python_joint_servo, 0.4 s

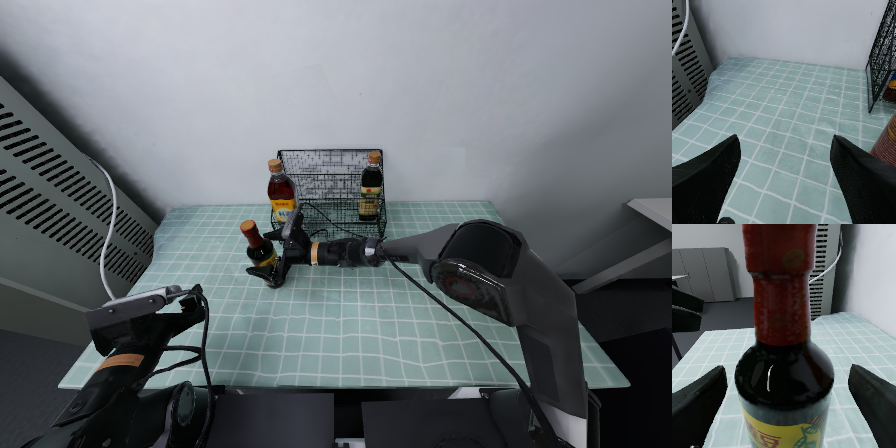R joints 46 128 -77 -48 -52 29, 290 217 142, 9 99 -11, 100 -9 -2, 99. L joints 17 6 -4 -4 24 2, 170 349 162, 88 29 -39, 30 -95 -3, 69. Camera 18 17 530, 69 2 -73, 0 -100 -2
right.servo_j([0.804, 2.240, -1.350, -0.843, -0.916, 0.512])
right.gripper.move(0.099)
left.servo_j([0.293, 0.108, -0.074, -0.066, 0.422, 0.037])
left.gripper.move(0.069)

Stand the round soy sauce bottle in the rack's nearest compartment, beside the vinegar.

right.servo_j([0.812, 2.249, -1.375, -0.848, -0.902, 0.521])
right.gripper.move(0.100)
left.gripper.move(0.070)
